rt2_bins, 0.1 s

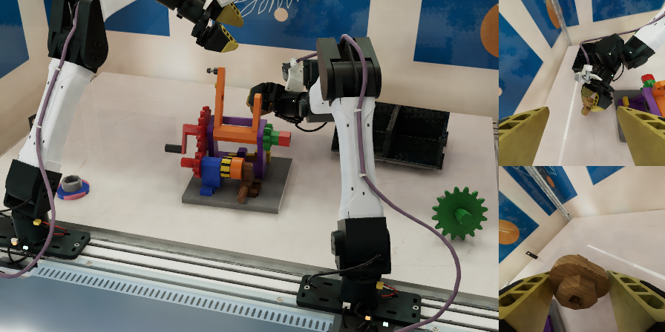R 510 -4 97, 47 83 -28, 64 -55 -54, 64. L 488 52 266, 23 -81 -54, -97 -15 -19, 88. Camera -816 -344 756, 82 23 -52, 27 -96 0

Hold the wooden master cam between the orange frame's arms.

0 128 128 127 128 132 127 191 127 129 130 133 117 123 12
